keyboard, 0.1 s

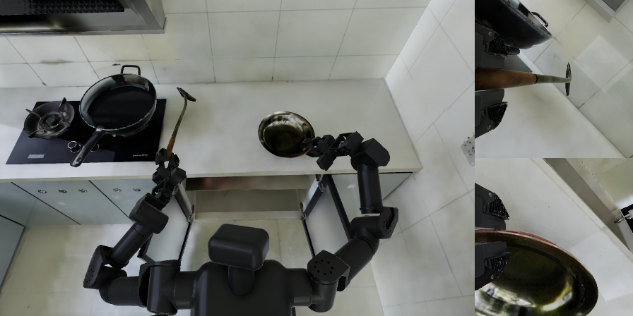R 296 1048 689, -50 77 41, -60 -64 48, 15. L -323 1011 648, -5 17 98, 70 71 -9, 27. Camera 1116, -1 85 52, 100 2 0

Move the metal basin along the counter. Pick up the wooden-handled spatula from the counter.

R> a6 s14 q2 x15 L> d9 r1 s7 i1 e2 x27
